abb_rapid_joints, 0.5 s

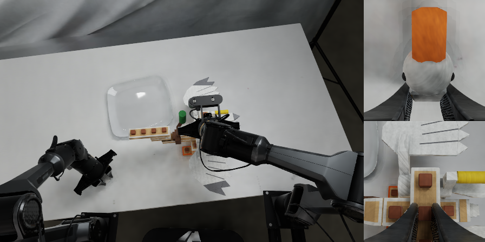R joints 57 87 -61 -30 57 74, 251 -79 173, 50 -1 -87, -4 -100 -1, 13. L joints 6 89 -29 -9 45 -40, 160 273 23, -16 -12 -98, 72 -69 -4, 26. Camera -20 -13 840, 40 1 -92, -11 -99 -6
T_ROB_R: MoveAbsJ [57.0,87.3,-60.8,-30.0,57.0,73.5], vmax, fine, tool0;
T_ROB_R: g_MoveTo 12.9;
T_ROB_L: MoveAbsJ [6.4,89.3,-29.1,-9.1,45.5,-40.1], vmax, fine, tool0;
T_ROB_L: g_MoveTo 25.9;

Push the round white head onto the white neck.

T_ROB_R: g_MoveTo 0.0;
T_ROB_L: MoveAbsJ [8.1,88.4,-29.5,-13.6,42.4,-60.3], vmax, fine, tool0;
T_ROB_L: g_MoveTo 0.0;
